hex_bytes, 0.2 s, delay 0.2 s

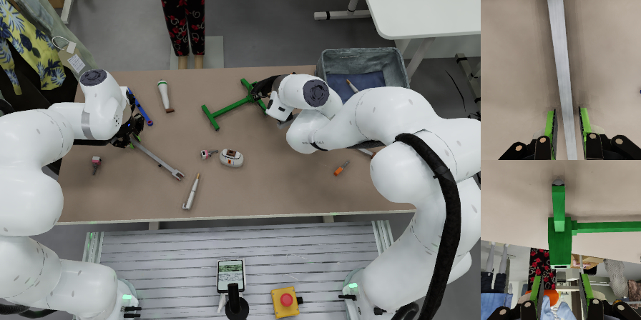R 60 976 766, -34 72 60, -87 1 -50, 44. L -371 1072 614, 1 100 1, 61 -2 79, 28. Camera 1093, -1 89 45, 100 1 0

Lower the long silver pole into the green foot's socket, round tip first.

8008008008008008007ED80D7FF7F88058087F9FFF
